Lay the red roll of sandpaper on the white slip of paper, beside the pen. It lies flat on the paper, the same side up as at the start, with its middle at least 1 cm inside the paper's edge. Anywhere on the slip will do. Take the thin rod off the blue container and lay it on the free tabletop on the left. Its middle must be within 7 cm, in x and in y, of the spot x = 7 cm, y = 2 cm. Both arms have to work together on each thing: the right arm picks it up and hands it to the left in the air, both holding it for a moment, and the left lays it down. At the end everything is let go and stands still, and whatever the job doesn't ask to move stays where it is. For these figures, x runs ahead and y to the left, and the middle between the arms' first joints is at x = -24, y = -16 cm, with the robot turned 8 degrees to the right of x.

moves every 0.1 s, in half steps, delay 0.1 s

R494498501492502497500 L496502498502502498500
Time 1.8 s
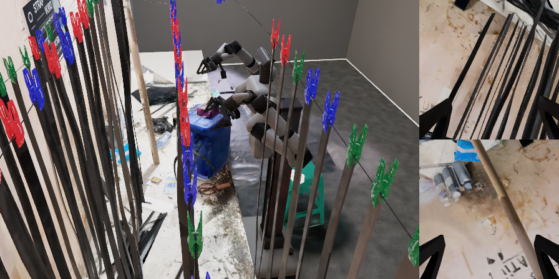C535 R485709707423563489480460410089e574735754 L500707582422561491541542419089e596736557

R487492505483506494500 L492502495504504498500
R477494504471510489500 L489504489508506499500
R471492507465512486500e475500505 L485506488510510499500e485510494
R469494509466514484500e475500507 L483508488512510497500e485510494
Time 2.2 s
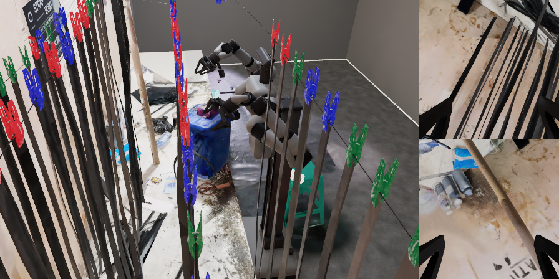C535 R482710707427567484473451417089e572734754 L498709580423564497540544420089e595736557

R471490509468514484500 L485502486510508499500
R473494507468514484500 L487504487510506501500
R471500507466516482500 L485512492510508499500
R475500503466518482495 L488514497508508499500
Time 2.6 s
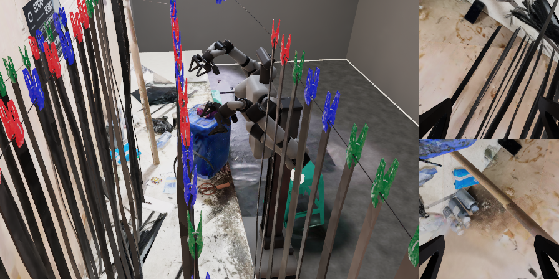C535 R476711708435572475456438435089e568732756 L495711578425565508535550421089e593737556

R474502503466518482495 L489516495508508499500
R476506501468518482492 L488518497508508499500
R476508501468518482495 L488518497510506499500
R478508502468520482492 L488518499510506499500
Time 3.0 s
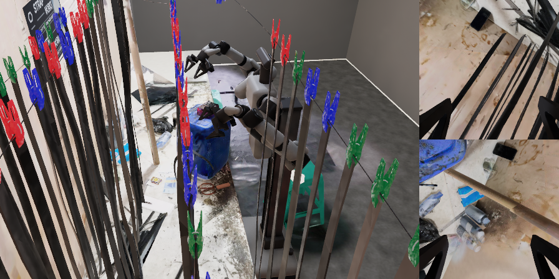C535 R471713707442574467440433455079e566731757 L493716577426566516532555423089e593737555

R478508502468520482494 L490520499508508497500
R478510502470520483491 L490520497508508499500
R477510504470522483495 L490520499508506499500
R479512504470522483492 L492520501510506499500e492516501
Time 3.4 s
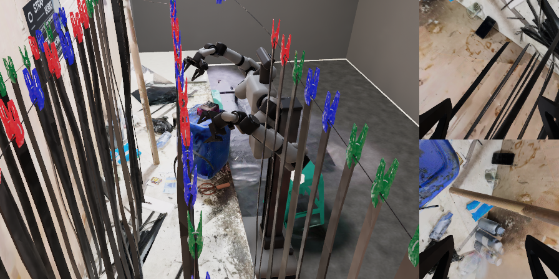C535 R468715707447574460428435475070e564729757 L491720577429566523530559425089e593738555

R480514502470522483495 L492520501510506499500e490518501
R481516504470524481491 L492514499508504501500
R483518506470524481495 L494512501506506501500
R483518508472524481492 L494518501508506501500
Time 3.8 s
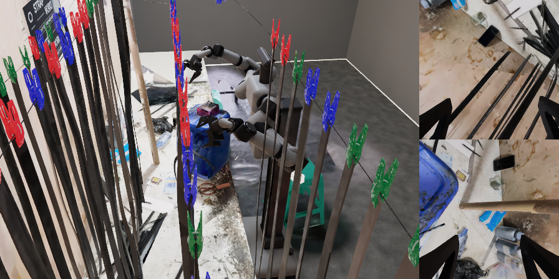C535 R464720706451573452416445502057e563728758 L490726577432566532528563428089e592740555

R483520508472526481495 L492518499510506501500
R487520509474526481491 L494518499510506499500
R489524511474526481494 L494518497510504499500
R493526513476528481492 L494520501508504499500e492516503
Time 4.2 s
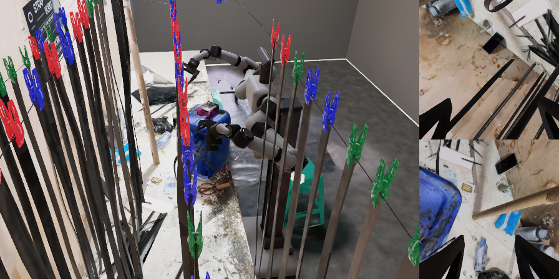C535 R462725706453571447412458522048e562727758 L489730577434565538526567431089e592741555

R494528515476528481495 L494522501508504499500e492516503
R498530516478528481492 L494516499508504501500
R500534516478528480495 L496512502508506501500
R506534519478530480492 L496520500510506499500
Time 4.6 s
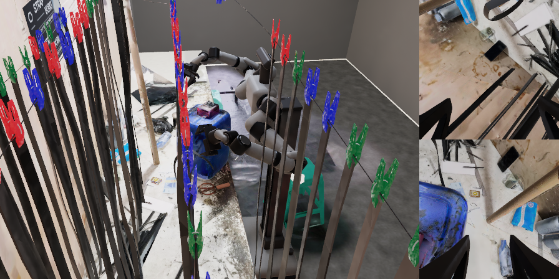C535 R462731708454570445413476543038e562728758 L488735578437564545525571434089e591743556

R510536521480530478494 L496520500510504499500
R515538526482530478492 L496520502510504499500
R519540524482530478500e513530493 L496520502510504499500
R530542523482532478500e519538490 L498522500510504499500e493516505
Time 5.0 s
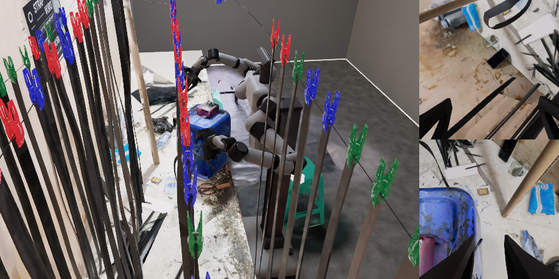C535 R465741712455571445423501564026e564731758 L488741579441561553524576439089e590744556

R536540520484530480500 L498522500510504499500e491518505
R536532520488526485500 L496516498508504501500
R534530518490522485500 L496510498506502501500
R529528511493518487500 L498506500506502501500
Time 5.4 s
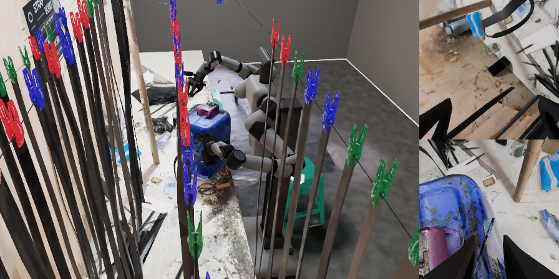C535 R472748715455572446435515574026e567737756 L488746579444559558524579443089e590746557

R523522511495514491500 L498504500506502503500
R513510507496508496500e516500498 L496502498
R511508507496506496500e516494500 L496500498
R511510507498506496500 L498498498502500502500
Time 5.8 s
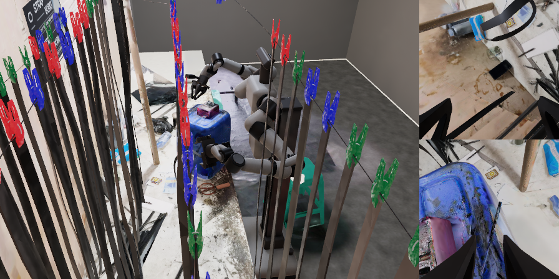C535 R477753715457573447441522578026e570740754 L488748579444557560523580445089e590747557

R509506511498508498500 L498498500
R509504511498508498500 L498498500504500500500
R511504511498508496500 L498500500
R511506509498508496500 L498500500
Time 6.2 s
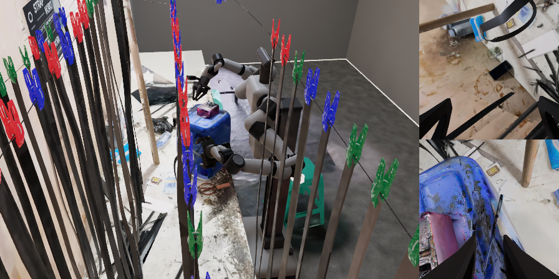C535 R478755715458573447444525579026e572740754 L488749579445557561523581446089e589747557

R509504509500506498500
R503500508e510494501
R502500504e506492503
R500498504 L498496500
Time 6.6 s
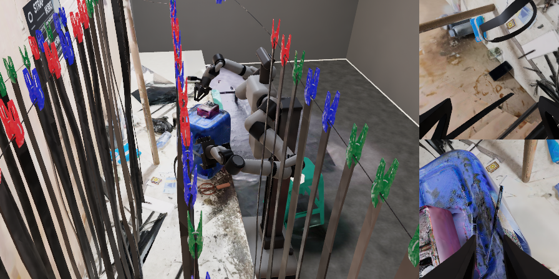C535 R481756716459574448446526580026e573740754 L488749579445556562523581446089e589747557

R495494508
R495494508
R495494508
R495494506
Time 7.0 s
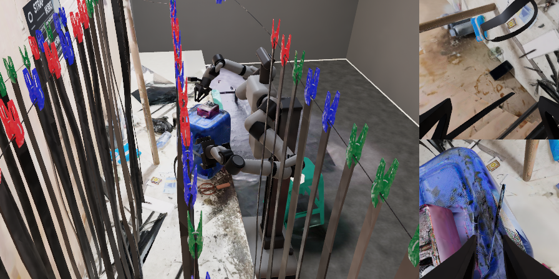C535 R481756716459575448446526580026e573740754 L488749579444556562523581447089e589747557

R498496504
hold
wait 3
R502514498500502500491
R504526496500502500491
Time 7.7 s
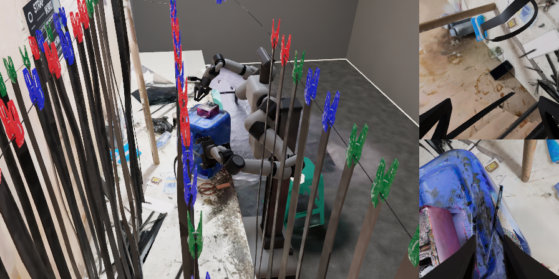C535 R480756716457574449447525581022e574740753 L488749579444556562523581447089e589747557

R509530493500502498495
R511532491
R507526493
R507524493
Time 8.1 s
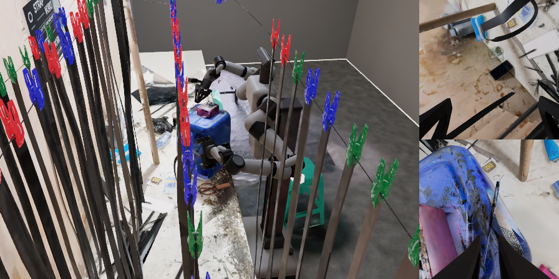C535 R481759716456574449449526582017e576741753 L488749579444556562523581447089e589747557

R507520495
R507518493
R505520492500500498500
R505520492
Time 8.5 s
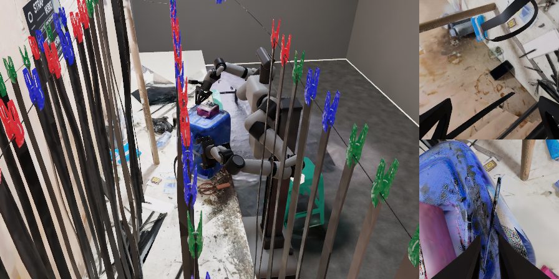C535 R481762715456574449449526582017e577742752 L488749579444556562523581447089e589747557

R505514494
R505510494500500498482
R504510496500500498482
R504508496500498498494
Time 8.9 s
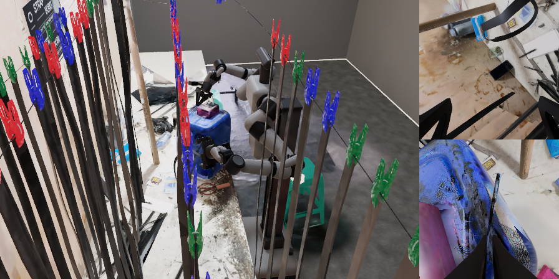C535 R481763716456574450450526583002e578742752 L488749579444556562523581447089e589747557

R505506494
R505504494
R503504494
R502504496
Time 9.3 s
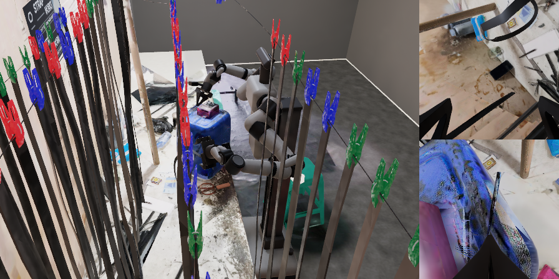C535 R482764715456574450450526582000e578743752 L488749579444556562523581447089e589747557

R502504496
R502504496
R502502498
hold
hold
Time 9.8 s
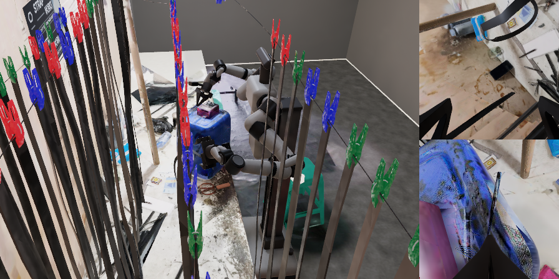C535 R482764715456574449449526582000e578742752 L488749579444556562523581447089e589747557

R502500500506498499500
R502496500512496497500
R502490500521492496514
R500482504526490499507
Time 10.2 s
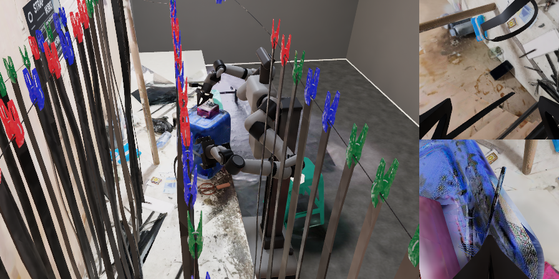C535 R483765714460577451448524582000e577741753 L488749579444556562523581447089e589747557

R495476506530490499511
R498478504528490497500
R498478504524492501506
R498480504518492502500
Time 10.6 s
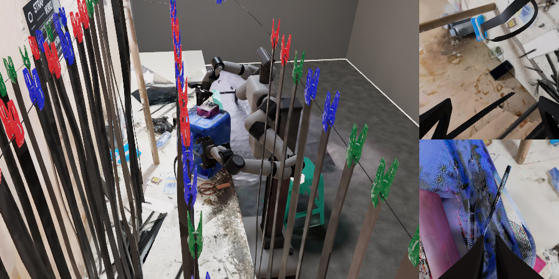C535 R483762714465587464442510581012e570736756 L488749579444556562523581447089e589747557

R497488506510496501500
R496492504
R498494504
R497494506
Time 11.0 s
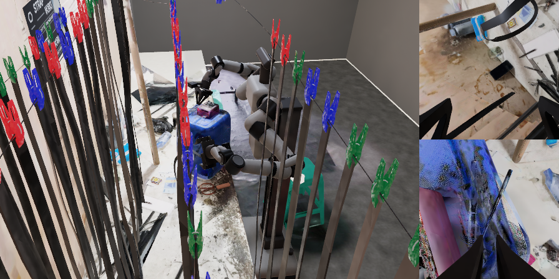C535 R483761715466588467440506580013e568734757 L488749579444556562523581447089e589747557

R497494506
R498494504
R498494504
R498496504
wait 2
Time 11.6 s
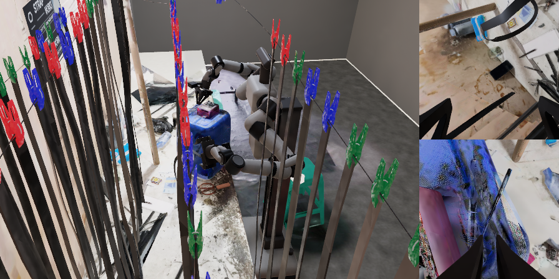C535 R483761715466588468440506580013e568734757 L488749579444556562523581447089e589747557

hold
R491502493496502504500
R483506486491502505500
R487506487490500503500
R487502489491500505500
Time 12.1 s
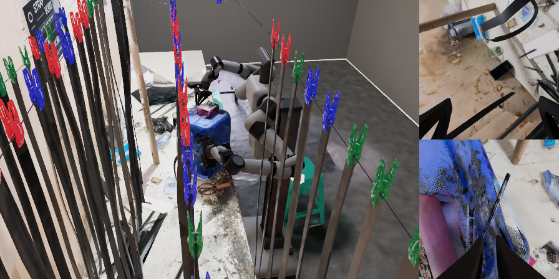C535 R481761714464587466440506580013e568734757 L488749579444556562523581447089e589747557

R488504485491500505500
R488506485490500503500e504496502
R491502489494500503500e504492502
R496510498
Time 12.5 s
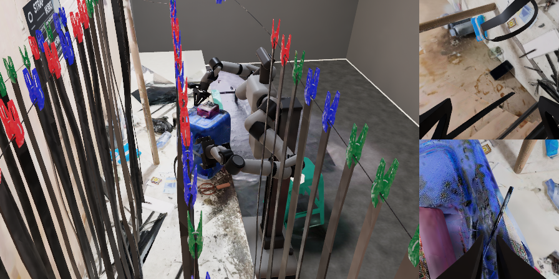C535 R479762711461584462440508580013e568735756 L488749579444556562523581447089e589747557

R500512498
R498512498
R498510498
R498508498
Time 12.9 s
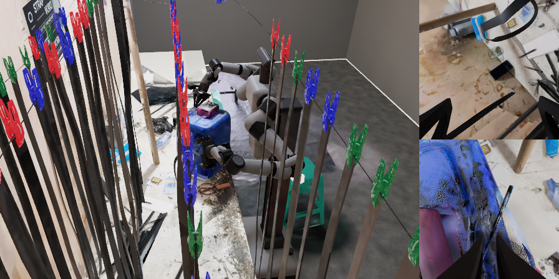C535 R479763712461584462441509580013e569734757 L488749579444556562523581447089e589747557

R498506498
R498506498
R500504496
R500504498
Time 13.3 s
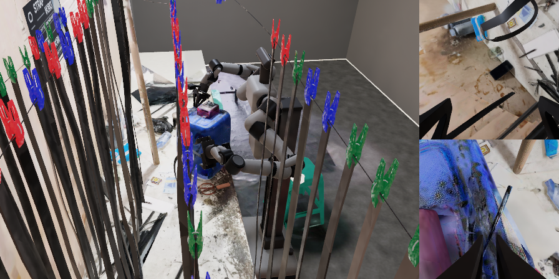C535 R479764712461584462441508580013e569735756 L488749579444556562523581447089e589747557

R500504496
R500504498
R500502498
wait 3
R500500498502500502500
R500500498506500505500
R500500498506500503487
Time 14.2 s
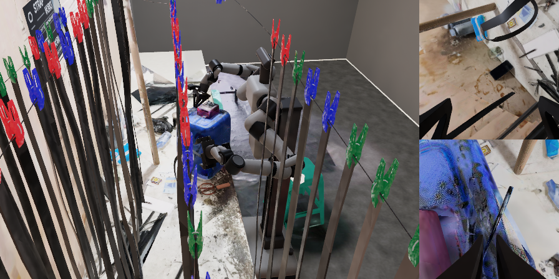C535 R479764711460584462440508580013e569735756 L488749579444556562523581447089e589747557

R500498498502500502487
hold
hold
hold
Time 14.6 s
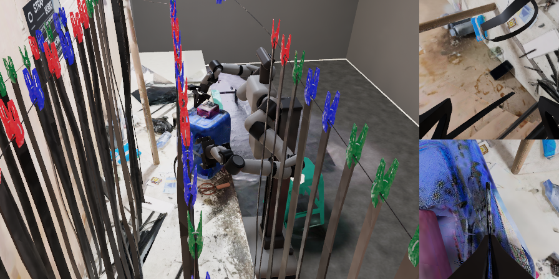C535 R479764711460584464441506580002e569735756 L488749579444556562523581447089e589748557

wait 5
R500484500 L504526496509504495500
R500466502496500504498 L507550495517506492500
R493452507485504504498 L511570491522504486500
R491454511477506504498 L515570496522504484500
R491466513480506500498 L511550495515502490500
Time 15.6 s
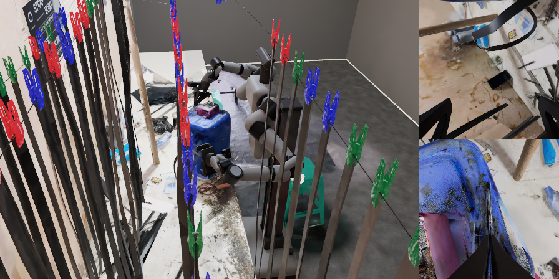C535 R478758711458581458440510580002e570735756 L489758579450551570526586455089e589749557

R486474515476510501498 L508540497511502491500
R482480516466512500498 L508534499511502491500
R478484520460514500498 L508540497513500487500
R476486519460514500498 L508538497513500487500
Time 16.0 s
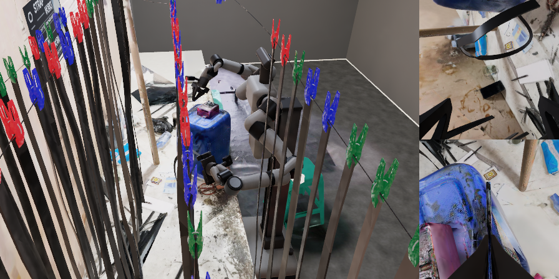C535 R475754713454571447446525580002e571738755 L491767578454548575532588464089e588750557

R479488512460512498498 L508538499513498487500
R479488510460510498498 L508538499513498487500
R477490504460508500498 L508538499513498487500
R476490499460508500498e491530489 L510540497514498485500
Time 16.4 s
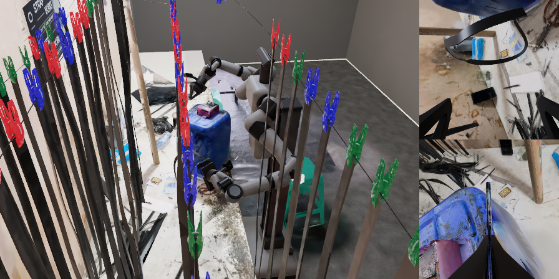C535 R471752715451555433452547574002e572741754 L493775578457544579541587473089e588750557

R475486489458504497498e481530490 L510536499516496486500
R469476485460502500498 L510538499516496486500
R464472476462500502498 L514540502518496484500
R465474466462496502498 L516542502518494484500
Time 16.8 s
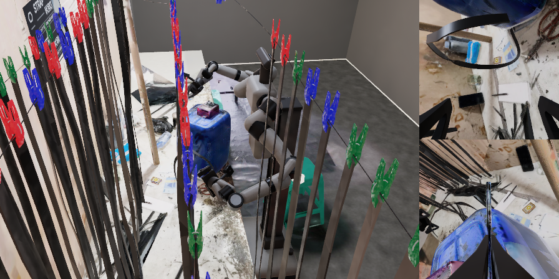C535 R466749711450534421454567558002e569745753 L495784578460540582551585483089e587750557

R463476456464492500498 L518540504518494482500
R461474448466488500498 L523544507520494480500
R472478461478490500498e462498502 L516532504514496485500
R476480459484490502498e462498502 L517530506514494485494
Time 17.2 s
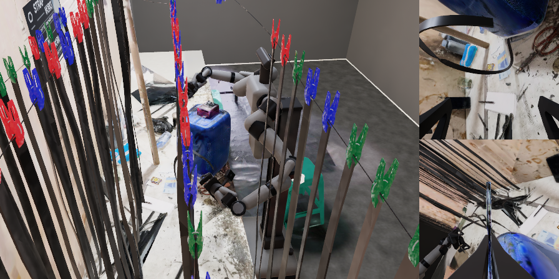C535 R459745700456512411451580535002e562744754 L499793580461534586562579496089e587750557

R473478449483488504498 L521532510516494484494
R474484441485484504498 L527540513518494482500
R483482436495480510498 L530542517520492480500
R489484432501478512498 L528534519520492478500
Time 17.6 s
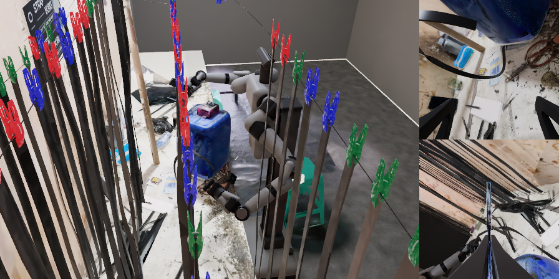C535 R456742690463502407447582523002e555741755 L503798582462529588568573506083e588750557

R492490441503480512498e455468505 L526532519518494480500
R504492442508478517498e457466503 L526532521518494480492
R513488437512474523498 L525530525519492478492
R525492440517470524498 L525528529519492476491
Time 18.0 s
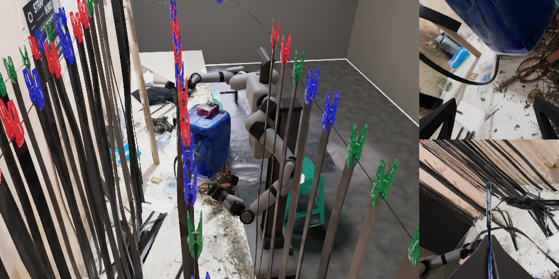C535 R455742679476501403437576516002e546734757 L508804587461522589577561519077e589751557

R526492450519470524498 L525522531519494478500
R527496457519472524498 L519516530516496480494
R531500459520472522498 L515514526514496479500
R532502461520472522498 L513512526514496481493
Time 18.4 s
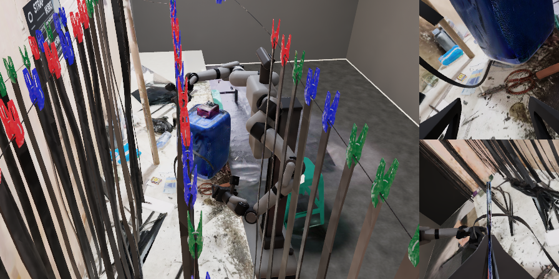C535 R461742668496512401423563511002e539727757 L511809592460517590584546529068e591750558

R532504463520472520498 L514512524514496481495
R532510461522470519498 L512510521512498481494e486476482
R532514461522470519498 L512506521508498481500e481470476
R532514461522472519498 L506504515506498483494
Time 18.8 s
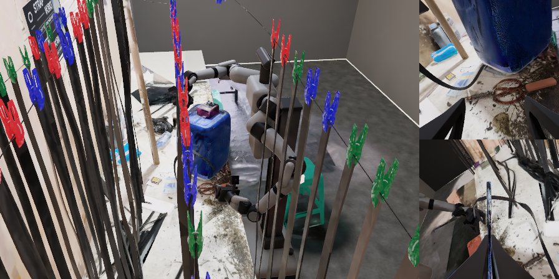C535 R467745661512527405413550503002e534725755 L515811598459514590588531535060e591748556

R532516461522472517498 L501498512506498485495
R535520460522470517498 L506504515504498484493
R533520459522472517498 L508500517504498486500
R535522460524472517498 L510502515504496486494e474470479
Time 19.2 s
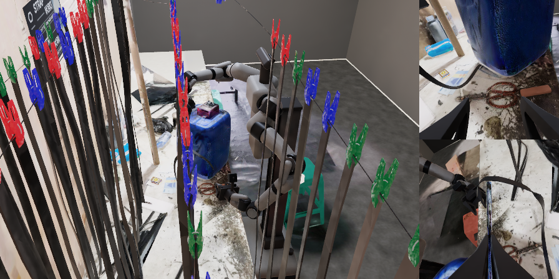C535 R474750653526544414408539492002e528725751 L514811600459515590590521537051e588743553

R535524460525472515498 L511502513503496488500e468468478
R535524460524472517498 L507498513501498492494
R535524460524472517498 L499492510498498496500
R537526460524472517498e460474465 L506496515501496494493
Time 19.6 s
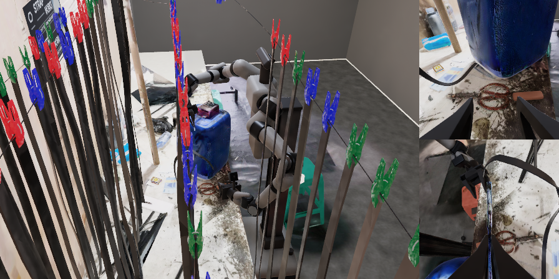C535 R482757644537563432407530478002e520724744 L516811603456516589590514542042e584738550

R536528462524474517498e460472463 L512498515501494494500
R534530465526476519498 L518500518503494494500
R534536467526478519498 L520500520503494494500
R540544468526478519498 L518500520503492494500e483484494
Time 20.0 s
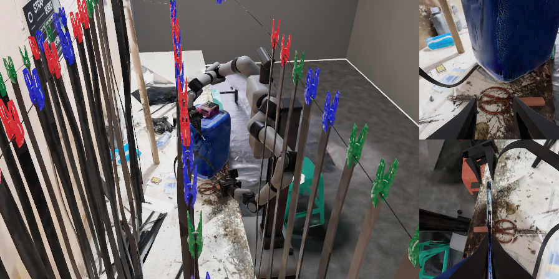C535 R492764636539578451410523464002e513720737 L517809606452516586588511547037e582735548

R539548474526480519498 L520498522503492494500e481484494
R522530486517488512498 L505492511
R519532488515490514498 L489484505500494504500
R523548490520488518498e478478459 L505492511502492498500
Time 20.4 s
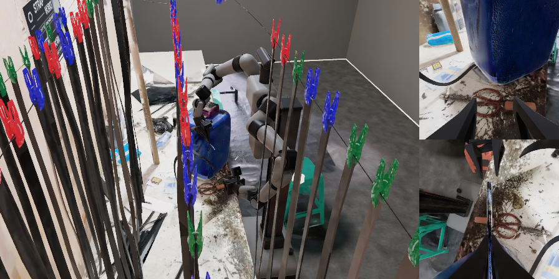C535 R498771632535587467412518456002e507718729 L519809609448515584585508551037e581733548

R531546491519488512498e480480462 L511496513502494498500
R521540492516490516498 L517498514502494496500
R517550494518490522498 L515494514502492496500
R528556499518490518498 L515494514502494496500
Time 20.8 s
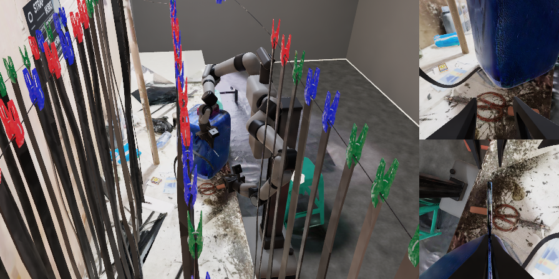C535 R505779630529593479415516450002e504716723 L520807611444514582583507556037e580732547

R525546495512490517498 L515496512502496496500
R510540499510494517498 L513496511502496498500
R512540503510494515498 L511494511502496498500
R508532503509496513498 L509496509502496498500
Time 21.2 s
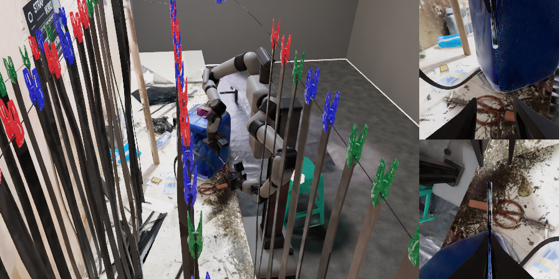C535 R511789630521597489417511445002e502717715 L522806614441513580581505559037e580731547

R504526502507498511498 L509498507500496498500
R498516504505500507498 L508500505
R497516506505500507498 L508500505
R495516506505500509498 L506500503500498498500
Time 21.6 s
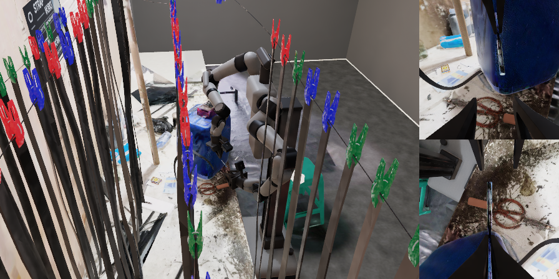C535 R513793629516598493419509442002e501719711 L523805615439513578579505561037e579731547

R499518506505498509498 L508498505
R497516506505498509498 L510498505
R497518508505498509498 L508498505500500498500
R497516506505500509498 L506500503502498498500
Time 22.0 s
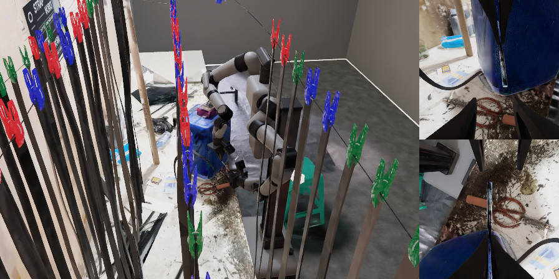C535 R515796630512599495420507440002e501719709 L523804615438512577578505562037e579730547

R493510505503502506498 L506502503
R492506503 L506502503
R491506505 L504500502
R491506507
